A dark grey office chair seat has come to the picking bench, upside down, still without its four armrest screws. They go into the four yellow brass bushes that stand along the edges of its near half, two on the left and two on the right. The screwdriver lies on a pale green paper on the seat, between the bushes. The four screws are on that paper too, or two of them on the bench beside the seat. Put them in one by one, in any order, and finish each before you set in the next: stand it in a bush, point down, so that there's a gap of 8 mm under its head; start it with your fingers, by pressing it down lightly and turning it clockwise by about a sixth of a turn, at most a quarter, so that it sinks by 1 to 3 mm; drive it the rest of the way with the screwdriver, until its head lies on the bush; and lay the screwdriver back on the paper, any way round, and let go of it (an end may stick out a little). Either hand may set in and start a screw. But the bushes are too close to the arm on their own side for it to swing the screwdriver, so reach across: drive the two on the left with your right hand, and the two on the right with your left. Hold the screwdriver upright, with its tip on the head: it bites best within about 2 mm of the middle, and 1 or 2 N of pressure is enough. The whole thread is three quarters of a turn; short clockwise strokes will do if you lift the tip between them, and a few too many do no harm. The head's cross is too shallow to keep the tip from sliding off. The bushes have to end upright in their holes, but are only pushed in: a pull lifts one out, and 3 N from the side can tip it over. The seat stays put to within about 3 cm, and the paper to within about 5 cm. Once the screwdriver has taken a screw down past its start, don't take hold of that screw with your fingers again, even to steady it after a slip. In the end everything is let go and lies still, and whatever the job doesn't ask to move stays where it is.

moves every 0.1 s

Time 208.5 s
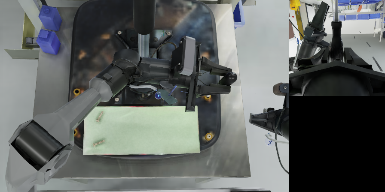C573 R579701303504587549401498511024 L547675315599504487513497599024

L499482519491491492490
L499483520491491492490
L498483520491491492490
L499484519492491493490
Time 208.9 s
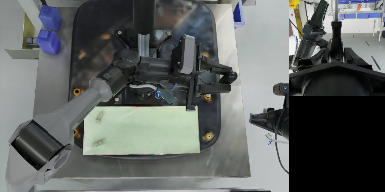C573 R579701303504587549401498511024 L547673316599502489511498599024

L499486516493492494490
L499489513494494495490
L499490508495496495490
L500491503497498496490
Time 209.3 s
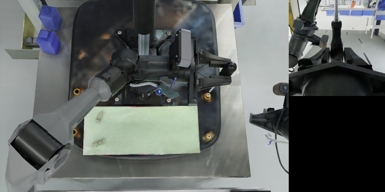C573 R579701303504587549401498511024 L547672320600498495505503600024

L500494500
L500497499
L500498499
L500498498
L500498498
L500499499
hold
L500499498
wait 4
L500500500500493500490
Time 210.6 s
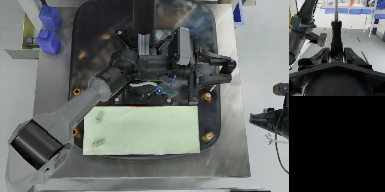C573 R579701303504587549401498511024 L547671320600497497503505600024

L500500501500485500490
L501501503500478500490
L501502504501475501490
L501503505501475501490
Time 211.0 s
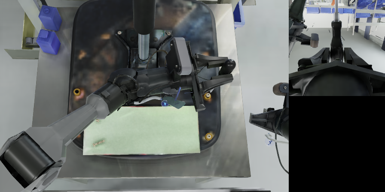C573 R579701303504587549401498511024 L546671321598497520480504598024

L500503504501475501490
L500502503501476501490
L500501501502477501490
L501500499504478500490
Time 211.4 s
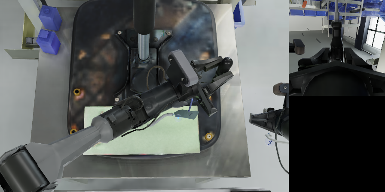C573 R579701303504587549401498511024 L545674323587501549452506587024

L501497498505478500490
L501495498507478500490
L500493499508477501490
L500491500509476501490
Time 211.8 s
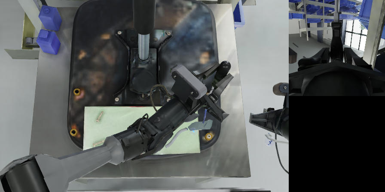C573 R579701303504587549401498511024 L545676322575505566433507574024

L500488502511476501490
L501488502511483501490
L503488501511492502490
L505488500511499502490
